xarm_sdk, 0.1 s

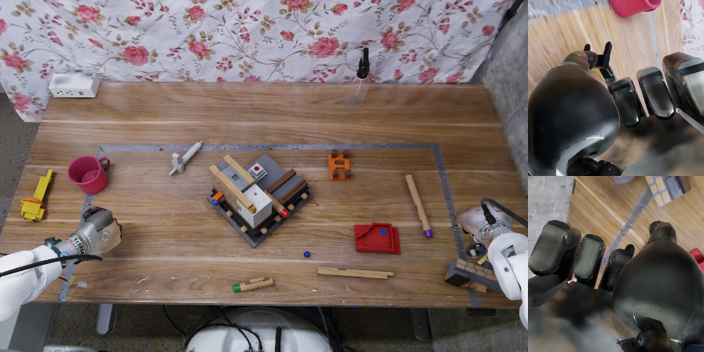R 437 -469 175, -8 -21 -97, -98 18 4, 34, tips 1 -150 239, 1 -195 241, 9 -150 145, 31 -152 139, 49 -153 126. L 489 421 66, 50 46 -73, 67 -74 0, 5, tips -28 164 220, -29 180 219, -17 159 128, 3 163 122, 21 171 111. Camera 109 -12 1041, 49 1 -87, 2 -100 0
right.set_servo_cartesian([437.0, -469.3, 174.9, 177.8, -12.7, -100.1])
right.set_gripper_position(304)
right.move_thumb(0.6, -149.9, 239.3)
right.move_index(0.7, -194.6, 240.7)
right.move_middle(9.0, -149.7, 144.9)
right.move_ring(30.6, -152.3, 138.6)
right.move_little(49.4, -152.6, 125.9)
left.set_servo_cartesian([489.2, 420.7, 66.0, -179.7, -43.2, 42.0])
left.set_gripper_position(44)
left.move_thumb(-27.6, 163.7, 219.8)
left.move_index(-28.6, 180.1, 219.3)
left.move_middle(-17.0, 158.7, 127.9)
left.move_ring(3.1, 162.6, 122.2)
left.move_little(20.6, 170.9, 110.8)

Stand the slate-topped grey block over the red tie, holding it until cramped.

right.set_servo_cartesian([425.7, -488.5, 146.2, 177.5, -18.6, -102.8])
right.set_gripper_position(319)
right.move_thumb(0.7, -150.2, 239.2)
right.move_middle(9.1, -149.6, 145.0)
left.set_servo_cartesian([489.2, 420.7, 66.1, -179.6, -43.2, 41.9])
left.set_gripper_position(0)
left.move_thumb(-27.7, 163.6, 219.8)
left.move_index(-28.4, 179.7, 219.1)
